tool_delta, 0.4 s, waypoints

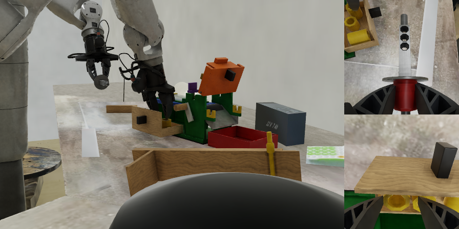R -28 213 1118, 18 97 17, -68 0 74, 43. L -248 132 1273, 21 86 -47, -92 0 -40, 26. Camera 294, 0 19 98, 100 0 0

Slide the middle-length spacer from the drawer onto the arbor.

R503495499501499505499 L500500500500500500486
